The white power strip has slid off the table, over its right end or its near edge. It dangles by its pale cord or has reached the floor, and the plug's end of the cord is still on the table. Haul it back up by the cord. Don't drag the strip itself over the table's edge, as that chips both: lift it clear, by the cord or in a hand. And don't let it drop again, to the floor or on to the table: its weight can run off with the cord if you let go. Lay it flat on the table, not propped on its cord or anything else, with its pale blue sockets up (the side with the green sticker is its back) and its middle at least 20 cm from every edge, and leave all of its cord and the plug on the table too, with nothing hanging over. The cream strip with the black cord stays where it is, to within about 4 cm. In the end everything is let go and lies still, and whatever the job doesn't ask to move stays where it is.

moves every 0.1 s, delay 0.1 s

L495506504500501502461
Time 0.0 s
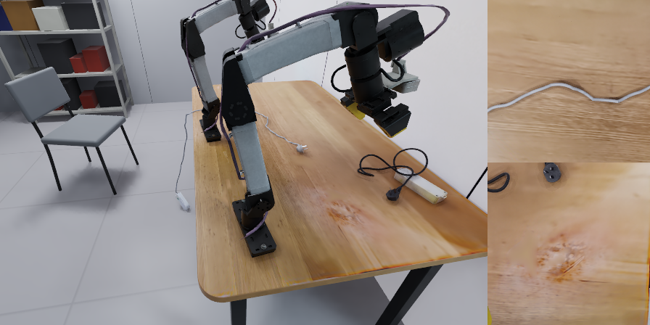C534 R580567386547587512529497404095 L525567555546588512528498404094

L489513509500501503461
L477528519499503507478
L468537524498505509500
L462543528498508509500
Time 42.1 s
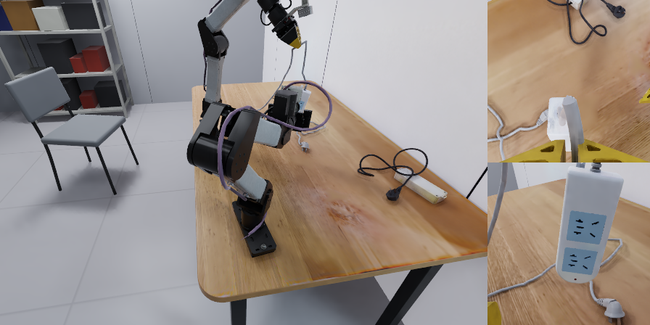C534 R546589460531518593594507467084 L550541486563573472466493406005

R518505539498500516500
R514503535500500512500
R512504532501499509500
R509505530501499506500
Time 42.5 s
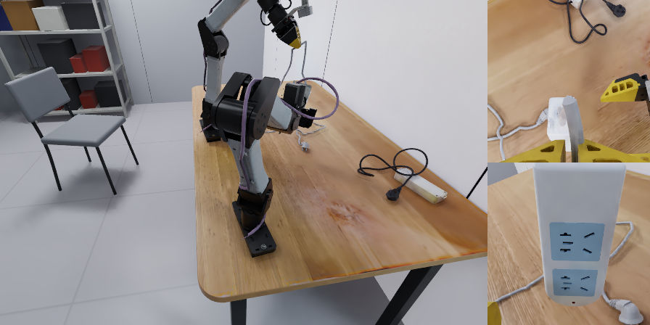C534 R552592472529526592592518466084 L549541486563573472466493406005

R507503531502499503500
R506501530
R505500528
R505500523
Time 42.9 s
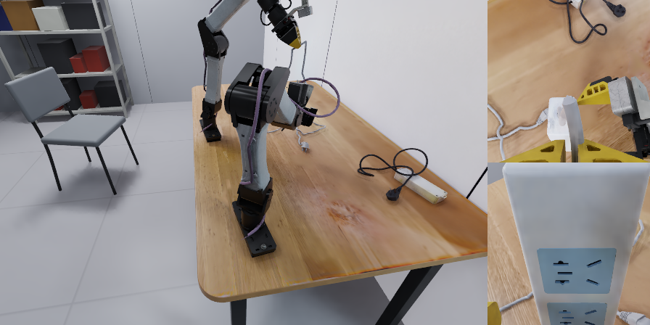C534 R554594480527527592592521467084 L549541486563573472466493406005

R505500520
R503499514
R502499509
R501499505501501500460
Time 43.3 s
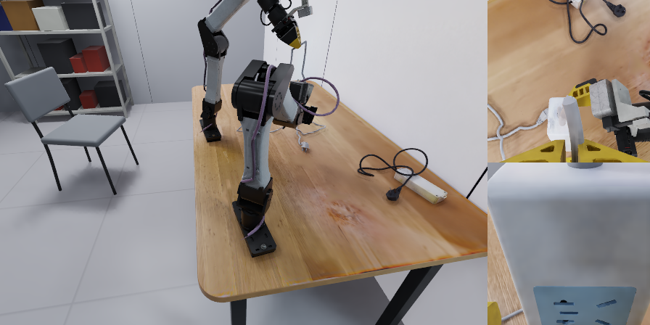C534 R555594484527525593592521467084 L549541486563573472466493406005

R500500505500501500460
R500500505500501501460
R500501505500500501460
R500500504500500501460
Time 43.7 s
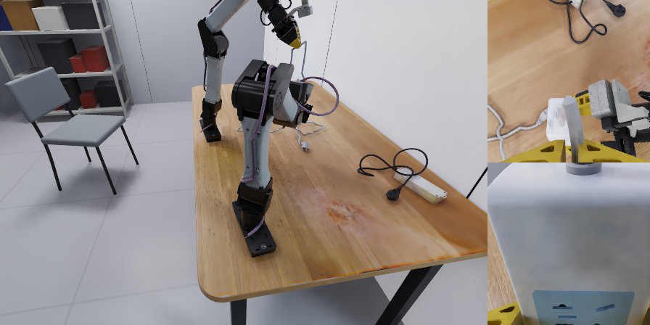C534 R555594485527525593592521467051 L549541486563573472466493406005

R500500502500500500460
hold
hold
hold
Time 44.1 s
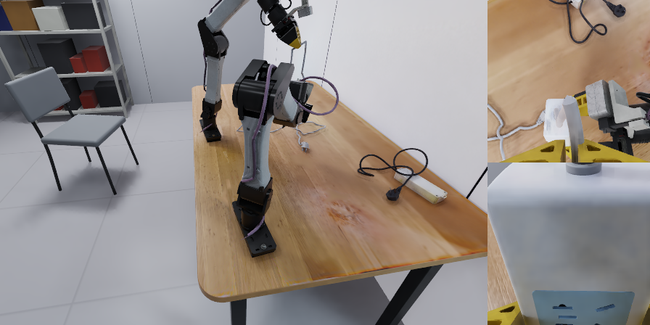C534 R555594486528525593592521467051 L549541486563573472466493406005

hold
R501504496495500502490 L507504505502502500495
R501508493491500504490 L513508509504504499495
R501515486485501506490 L522517511506506499495
R501522478481501508490 L529525511508508499495
R500524472477501509490 L534532511509511498496
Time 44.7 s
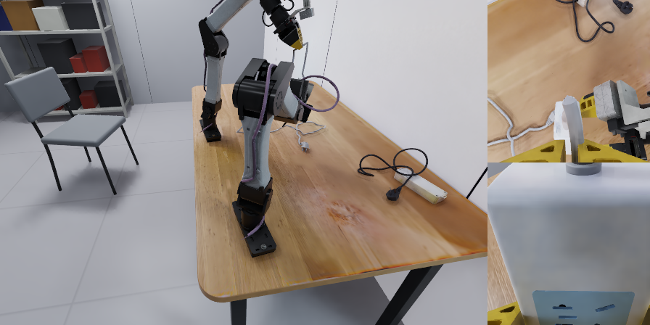C534 R554598485526536590591522465051 L554545490562574474463499407005

R502522469475501509490 L537534510509513497495
R501522469473501510490 L540539511510514496495
R500521468472501510490 L541542511511515495496
R499522467471501511490 L542550510512516495495
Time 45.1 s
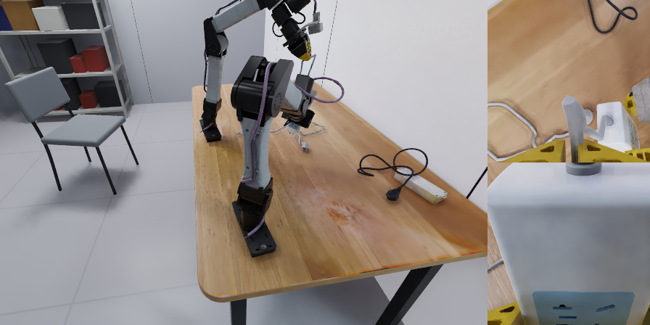C534 R556604478523560577588521457051 L564556495561576476454509412005

R499525466469501512490 L543556509513516496496
R500529465467501513490 L544563506513516497495
R499532463466501513490 L545570504513516497495
R497532460465500514490 L544578500513516498495
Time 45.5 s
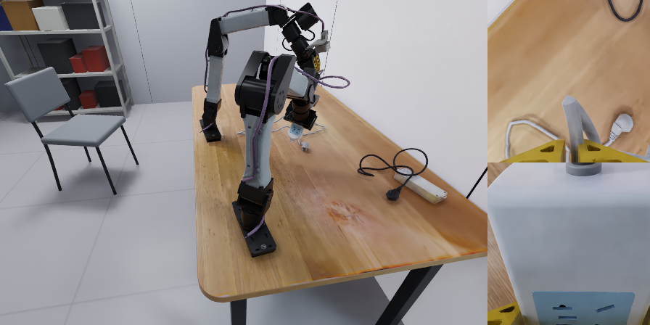C534 R557610471517581557585517450051 L575571499561576478443522421005

R496530459465500514490 L541581498513516498495
R495528458466500514490 L539580493513515497495
R494526458467501514490 L536580491513515497495
R494524457468501514490 L528579488513513497495
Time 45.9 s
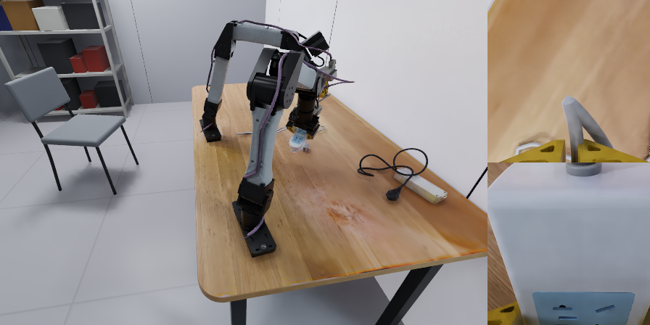C534 R558618464508595529582510444051 L586594499558579479433532433005

R493523457469500514490 L521578488513512497495
R493523455471500513490 L514574484512511497495
R492522455472500513490 L511571481511511497495
R489520453475500512490 L505568476510509498495
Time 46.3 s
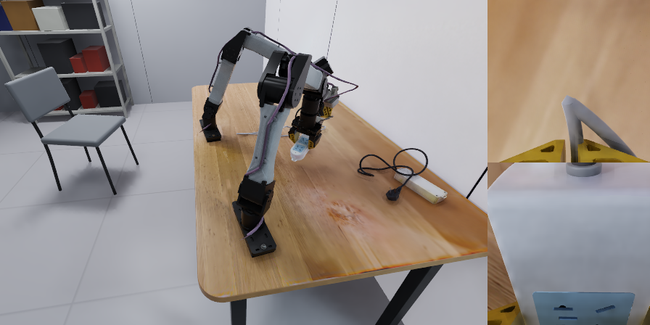C534 R559626457499600505581503441051 L591614494559579482427542446005

R486518451476500511490 L499567473509508499495
R479515448482500509490 L492555477507505500531
R473514446487499508490 L489543482504502501531
R468512446490499507490 L492520493502500502522
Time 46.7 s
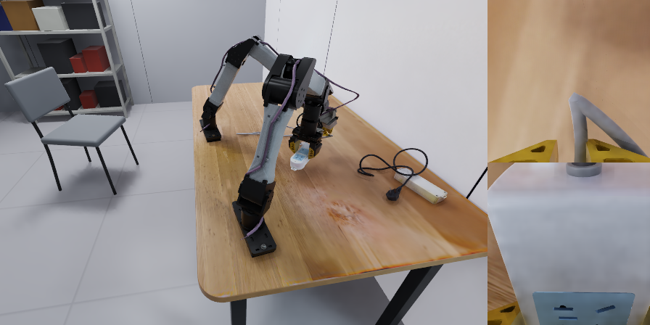C534 R555633446493599488580499440051 L590627486560578482424548455034

R470502452496499504490 L497503501502499503500
R472497457 L500487506501498503500
R471499456498499502490 L502472509501498503500
R472502459496499504490 L504458511501498502525
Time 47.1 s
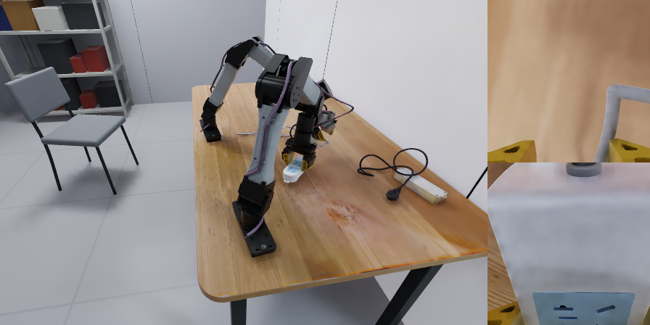C534 R549635436494599489580498441051 L589625484558580482423546457035

R472504460495499505490 L504448513500498501525
R478502468494500505490 L504440516500498500514
R485499478496500504490 L499442516501498503500
R490496485497500504490 L495449514502499506500
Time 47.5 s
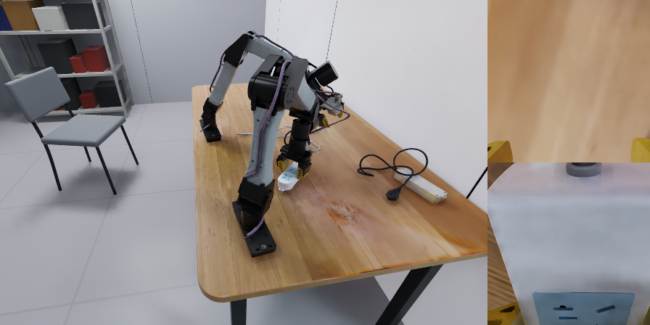C534 R545637429493599487580498441051 L595604486563575482427551455059

R491496485497500504490 L492455514502500508500
R490496484496500504490 L489469513502500510500
R489496484496500504490 L488484512502500511500
R490496485496500504490 L487508508502501513500
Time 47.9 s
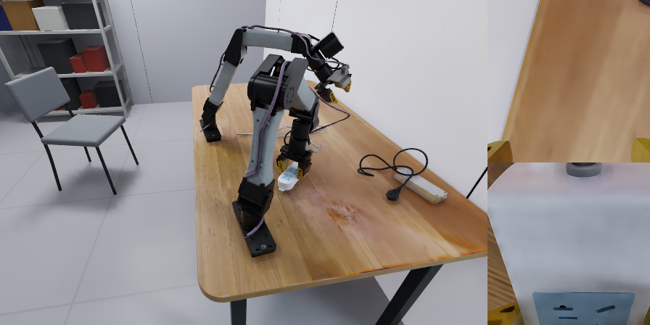C534 R544636429493599487580498441051 L596581489567572483430555454059

R491497487496500504490 L489526504502501514500
R494498491497500503490 L491535503502501514500
R496500494 L494533502502501512500
R498500497 L496527501501500509500
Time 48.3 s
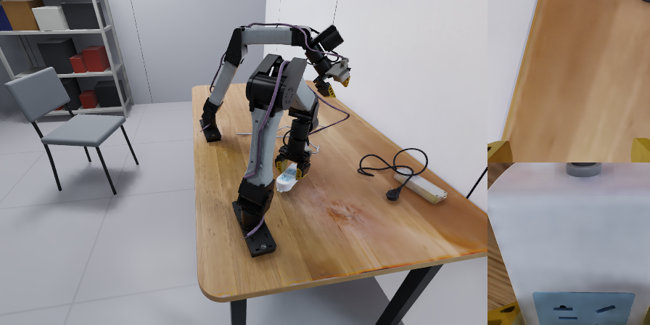C534 R543636425491598484581498441051 L594582490563576484427551455059

L497522501500500508500
L498519501500500506500
L499514501500500505500
L499506500
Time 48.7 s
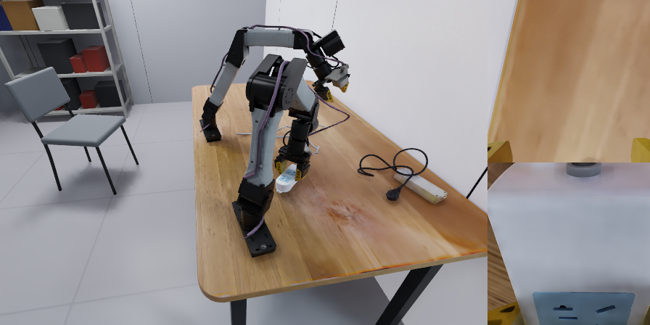C534 R542636425490598483581498441051 L594587491559580484424547456059

hold
hold
L501497499
L501497499
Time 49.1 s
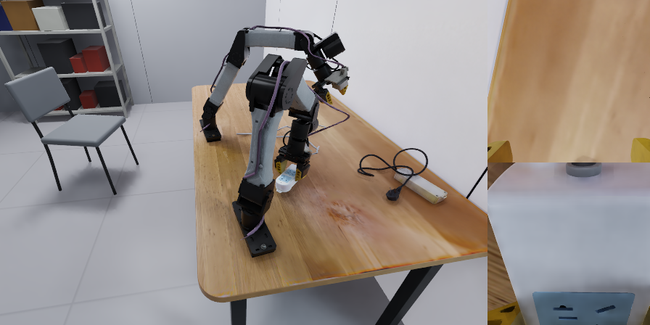C534 R542636425490598483581498441051 L593588491557580484423546456059

L501498499
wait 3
R501505501
R501510501
R501514501
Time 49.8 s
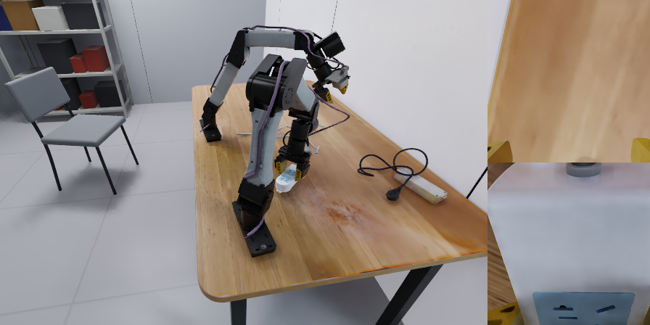C534 R542636425490598484581498441051 L594588490558580484423546455059

R500517501
R501517501
R501518501
R501515501
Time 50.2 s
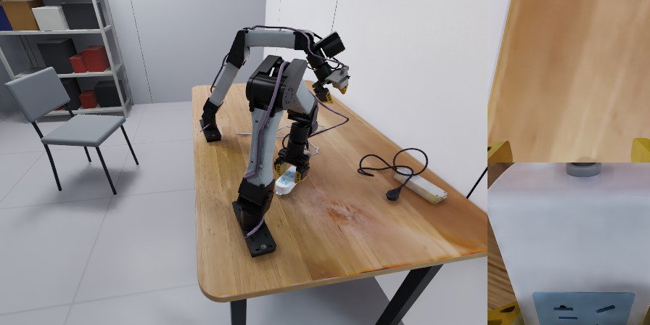C534 R542638425491598485581498441051 L594588490558580484423546455059

R500513501
R500510501499500501526
R500509500499500501526
R499509499498500501523
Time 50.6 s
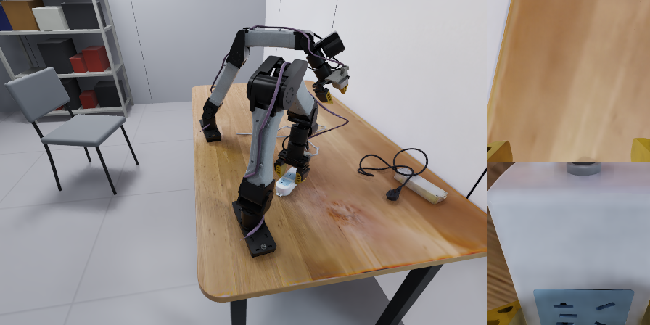C534 R543639426491599486581499441075 L594588490558580484423546455059

R499509499
R499508498
R499506498
R499502499
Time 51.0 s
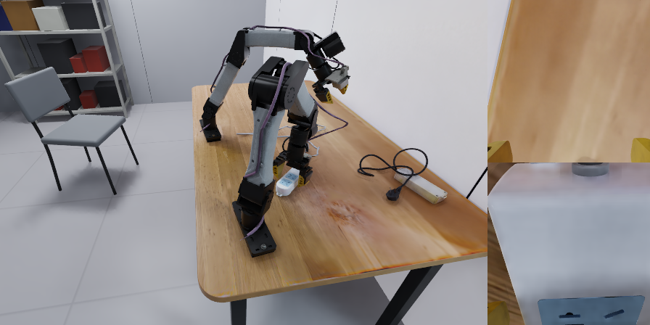C534 R542641425490598484581499441076 L594588490558580484423546455059

R500492500
R500482500
R500468500501500499500
R501454501502500498500
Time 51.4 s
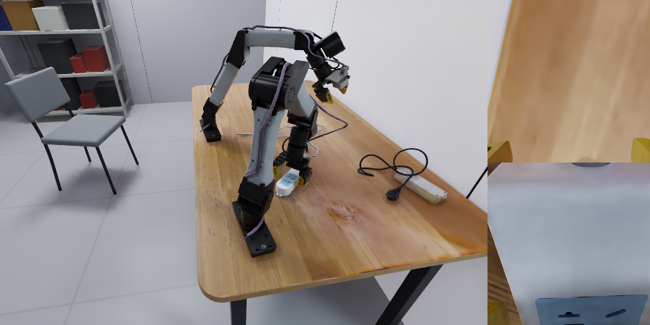C534 R542640425489598483581499441076 L594588490558580484424546455059

R501440501507500494519
R499433498511500491519
R497427494514500488510
R496425493517500487500
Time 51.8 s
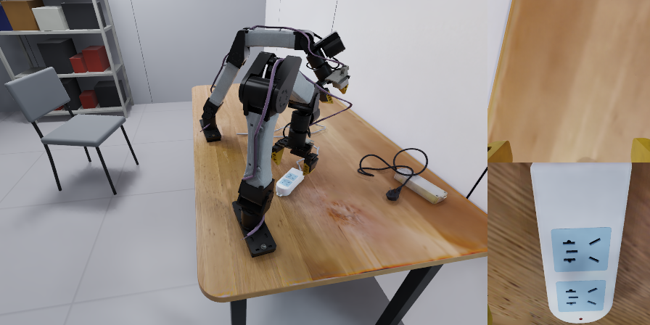C534 R543622426497600495580499441094 L594588490558580484424546455059

R496426494518500486500
R497428495518500486500
R497442495514500488500
R498454496511500490500
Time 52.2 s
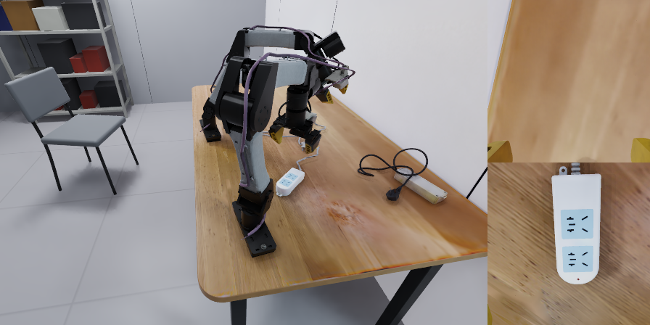C534 R543601426511598515580500441094 L594588490558580484424546455059

R498473497506500494500
R499484499503500496500
R500489500502500497500
R501489502503500496500
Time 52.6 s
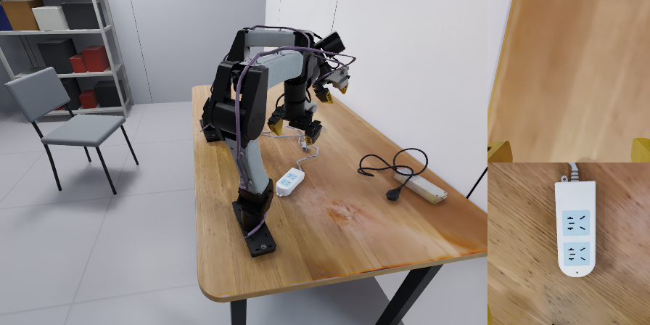C534 R542597424513598517580500441094 L594588490558580484424546455059

R502489502503500496500
R502489503504500496500
R502490502503501497500
R502492502503501497500
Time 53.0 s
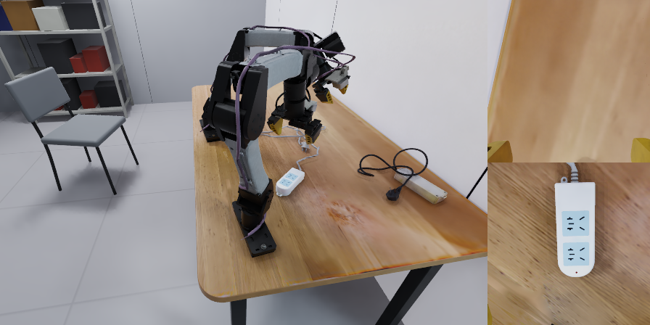C534 R542595424515597519581499441094 L594588490558580484423546455059

R501496501
hold
hold
hold
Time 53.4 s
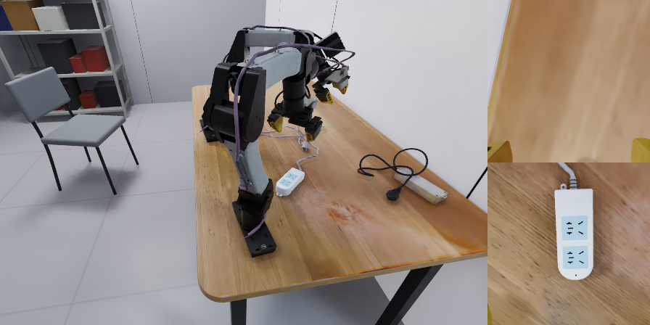C534 R542594425517597520580499440094 L594588490558580484423546455059

hold
hold
hold
hold
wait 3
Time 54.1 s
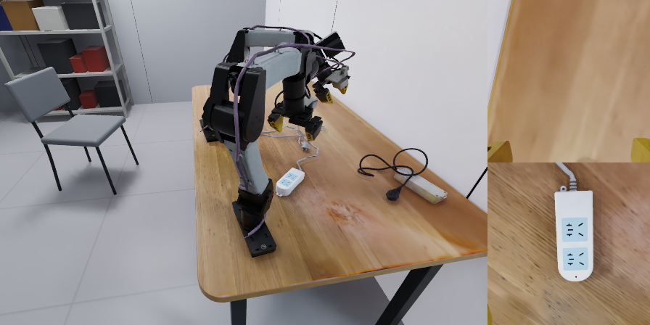C534 R542594425517596521580499440094 L594588490558580484423546455059

hold
hold
hold
hold
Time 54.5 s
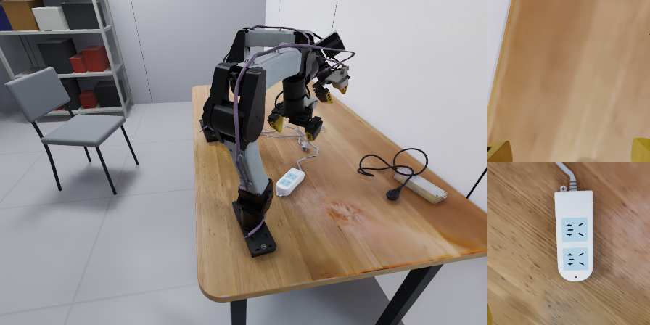C534 R542594425517596520580499440094 L594588490558580484423546455059

done
